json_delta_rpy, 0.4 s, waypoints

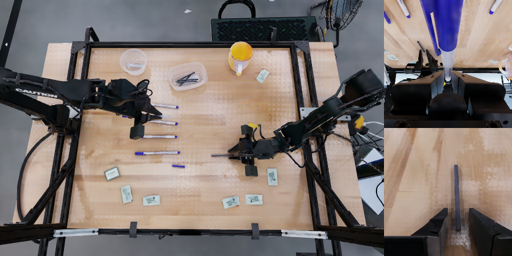R -98 -155 10, -3 77 -64, 100 4 -1, 20. L -3 101 154, -1 -76 -65, 100 -1 0, 8. Camera -309 -17 972, 31 1 -95, 1 -100 -1

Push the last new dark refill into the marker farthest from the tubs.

{"right": {"position": {"x": -0.2, "y": 1.1, "z": -3.1}, "rotation": {"roll": -0.4, "pitch": -0.1, "yaw": 0.1}, "grip": 0.22}, "left": {"position": {"x": -0.2, "y": -0.1, "z": -0.1}, "rotation": {"roll": 0.0, "pitch": 0.0, "yaw": -0.1}, "grip": 0.00}}
